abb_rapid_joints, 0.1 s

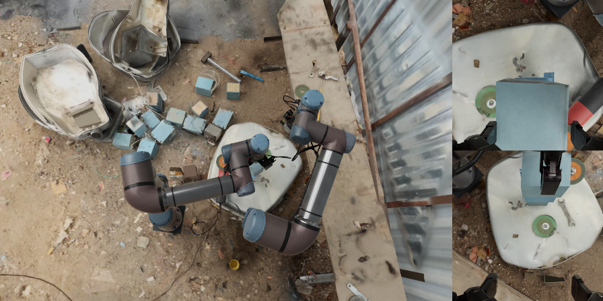R joints 77 -97 82 -75 -90 32, 446 -279 424, -1 0 -100, 71 71 -1, 88. L joints 21 -87 95 -98 -88 -113, 321 -117 279, 4 0 -100, -71 70 -3, 87. Camera -58 -27 1615, 30 4 -95, 13 -99 0
T_ROB_R: MoveAbsJ [76.7,-96.9,82.3,-74.8,-89.7,32.2], vmax, fine, tool0;
T_ROB_R: g_MoveTo 87.6;
T_ROB_L: MoveAbsJ [21.4,-87.2,94.6,-98.3,-88.4,-113.3], vmax, fine, tool0;
T_ROB_L: g_MoveTo 87.4;

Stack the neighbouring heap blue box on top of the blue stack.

T_ROB_R: g_MoveTo 87.4;
T_ROB_L: MoveAbsJ [21.9,-88.2,90.1,-93.1,-88.4,-112.8], vmax, fine, tool0;
T_ROB_L: g_MoveTo 87.6;
